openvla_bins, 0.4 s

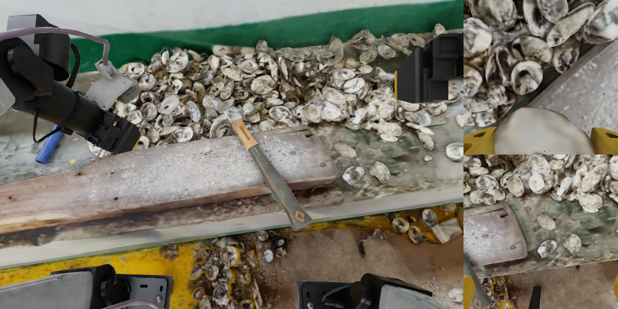R 276 -87 307, 2 0 100, 100 -1 -2, 94. L -227 -45 486, 18 19 97, 86 45 -25, 59. Camera 545, -2 -44 -90

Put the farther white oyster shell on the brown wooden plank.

128 128 128 128 128 128 255 123 167 145 128 128 129 149
